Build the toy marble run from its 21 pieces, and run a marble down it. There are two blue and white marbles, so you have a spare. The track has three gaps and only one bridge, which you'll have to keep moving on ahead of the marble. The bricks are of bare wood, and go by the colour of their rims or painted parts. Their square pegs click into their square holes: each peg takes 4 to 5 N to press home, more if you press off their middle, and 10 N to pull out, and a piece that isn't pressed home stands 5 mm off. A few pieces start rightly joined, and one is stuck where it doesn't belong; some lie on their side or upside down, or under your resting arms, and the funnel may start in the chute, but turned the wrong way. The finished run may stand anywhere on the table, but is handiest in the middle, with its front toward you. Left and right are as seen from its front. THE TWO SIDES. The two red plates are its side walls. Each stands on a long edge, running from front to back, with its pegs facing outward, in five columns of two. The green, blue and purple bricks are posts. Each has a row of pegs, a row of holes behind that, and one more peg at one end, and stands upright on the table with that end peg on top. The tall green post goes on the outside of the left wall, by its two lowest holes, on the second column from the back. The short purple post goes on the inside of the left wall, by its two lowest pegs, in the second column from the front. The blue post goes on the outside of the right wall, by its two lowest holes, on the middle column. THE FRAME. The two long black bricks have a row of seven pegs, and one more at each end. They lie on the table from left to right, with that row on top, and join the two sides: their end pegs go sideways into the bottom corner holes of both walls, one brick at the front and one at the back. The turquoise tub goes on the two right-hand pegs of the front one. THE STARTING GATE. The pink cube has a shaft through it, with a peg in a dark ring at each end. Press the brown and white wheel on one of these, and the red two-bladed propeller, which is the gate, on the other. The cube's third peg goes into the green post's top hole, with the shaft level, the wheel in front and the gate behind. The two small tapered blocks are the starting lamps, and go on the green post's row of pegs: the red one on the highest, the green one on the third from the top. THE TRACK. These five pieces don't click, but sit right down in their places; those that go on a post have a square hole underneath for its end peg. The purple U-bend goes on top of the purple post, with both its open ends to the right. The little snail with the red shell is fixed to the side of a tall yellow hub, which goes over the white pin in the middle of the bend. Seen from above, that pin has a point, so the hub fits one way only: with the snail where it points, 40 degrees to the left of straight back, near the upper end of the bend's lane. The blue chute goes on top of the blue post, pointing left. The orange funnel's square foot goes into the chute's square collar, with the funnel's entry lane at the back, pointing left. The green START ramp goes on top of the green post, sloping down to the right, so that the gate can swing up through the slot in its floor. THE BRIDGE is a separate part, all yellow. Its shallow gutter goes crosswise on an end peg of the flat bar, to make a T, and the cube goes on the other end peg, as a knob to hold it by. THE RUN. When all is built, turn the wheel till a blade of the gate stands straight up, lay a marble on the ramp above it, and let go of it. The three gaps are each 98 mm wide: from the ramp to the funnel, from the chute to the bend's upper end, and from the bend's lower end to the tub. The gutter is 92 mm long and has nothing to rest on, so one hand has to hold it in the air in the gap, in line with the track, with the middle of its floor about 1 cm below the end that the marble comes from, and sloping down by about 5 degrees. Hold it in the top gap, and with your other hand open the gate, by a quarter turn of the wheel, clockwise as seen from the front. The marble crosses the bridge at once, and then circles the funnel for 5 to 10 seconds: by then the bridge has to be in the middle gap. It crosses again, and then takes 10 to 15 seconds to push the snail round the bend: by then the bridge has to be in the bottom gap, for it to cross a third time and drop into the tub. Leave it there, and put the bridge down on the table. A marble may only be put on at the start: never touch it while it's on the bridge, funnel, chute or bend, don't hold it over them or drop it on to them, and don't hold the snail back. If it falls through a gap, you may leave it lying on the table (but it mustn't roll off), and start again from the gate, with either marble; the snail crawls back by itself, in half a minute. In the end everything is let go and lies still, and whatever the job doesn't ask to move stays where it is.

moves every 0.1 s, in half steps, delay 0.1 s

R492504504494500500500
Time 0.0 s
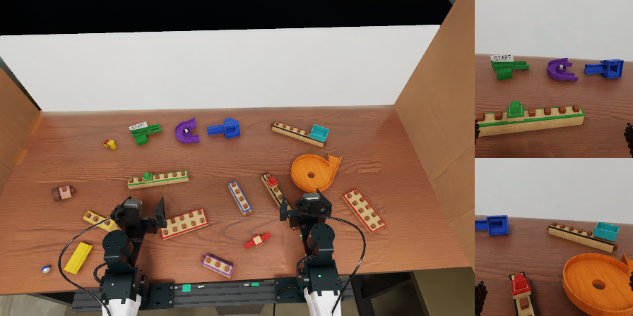C556 R553698352492508599599487509102 L436700346507509599600493494103

R484508507486498497500
R477510513478498497500
R477494515478500495500
R469480520476500495500
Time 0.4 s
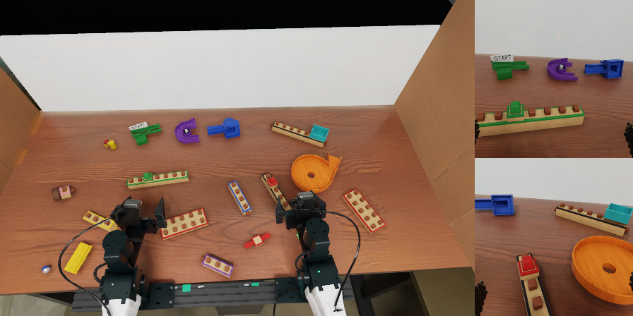C556 R549705353488522597598487515102 L436700346507509599600493494103

R465478524474502495500
R460486528468502494500
R460490532466504492500
R456490534466504492460
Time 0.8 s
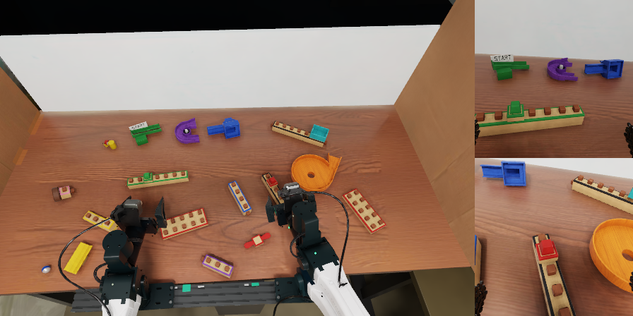C556 R542707356486543589596484523102 L436700346507509599600493494103

R452490535466504494460
R450488537466504496478
R448488539468502496495
R444488539468502498500
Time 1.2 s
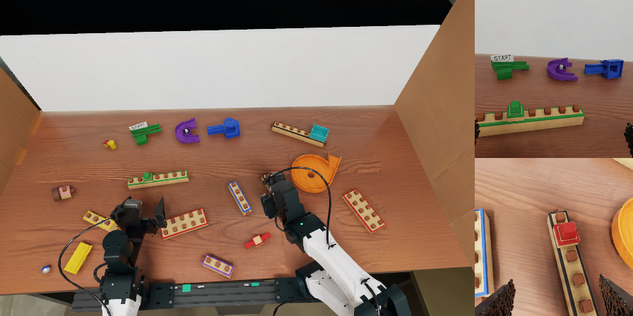C556 R534711359489567574594483529060 L436700346507509599600493494103

R440494537468500496500
R436492538468498498500
R432494538466498500500
R430498538464496502500
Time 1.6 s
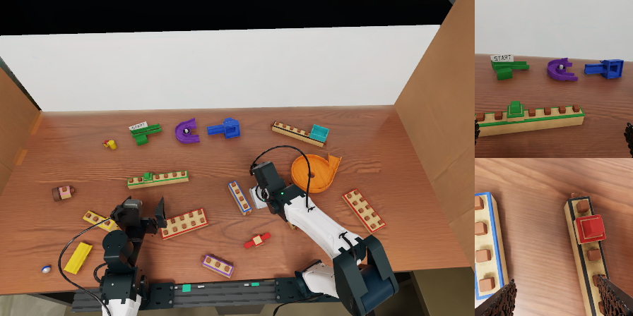C556 R527715363495584555593484534059 L436700346507509599600493494103

R426500538464496502500
R424502536464494502500
R422504534464494502500
R422506534462494502500
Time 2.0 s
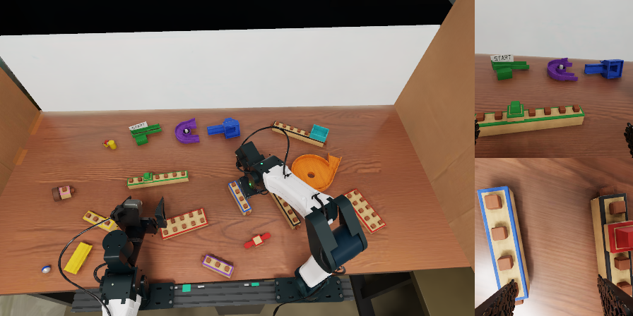C556 R518718367499595532591488540059 L436700346507509599600493494103

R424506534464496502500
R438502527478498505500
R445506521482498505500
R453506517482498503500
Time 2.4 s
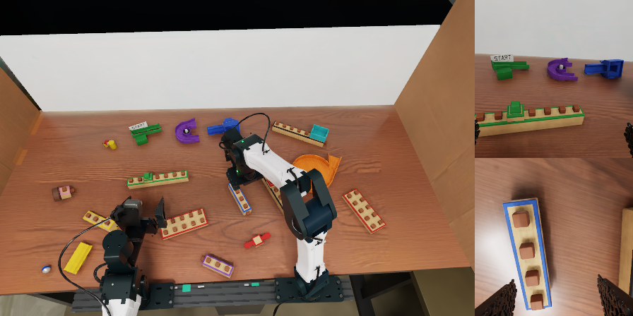C556 R510720371502599512590493544059 L436700346507509599600493494103

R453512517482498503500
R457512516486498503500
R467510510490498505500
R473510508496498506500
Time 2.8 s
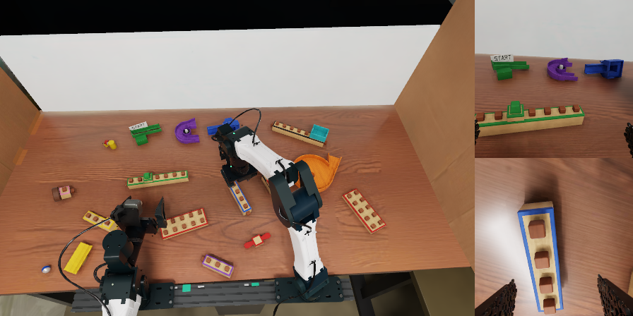C556 R506722373503600502589496545059 L436700346507509599600493494103

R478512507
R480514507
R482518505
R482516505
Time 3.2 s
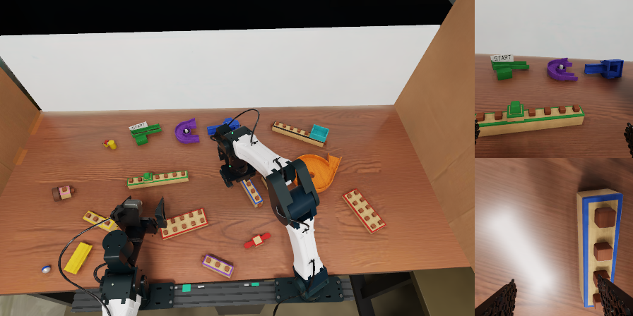C556 R505724373503600500589498545059 L436700346507509599600493494103

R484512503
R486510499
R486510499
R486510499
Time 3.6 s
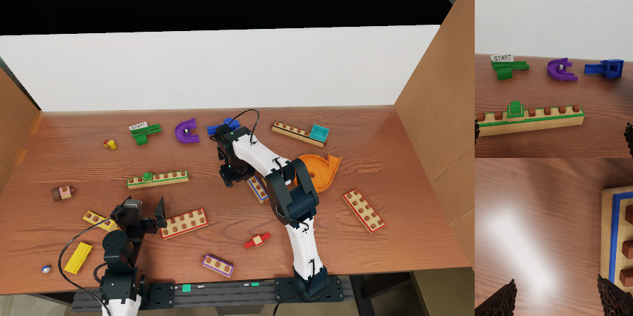C556 R505724374502600500589498545059 L436700346507509599600493494103

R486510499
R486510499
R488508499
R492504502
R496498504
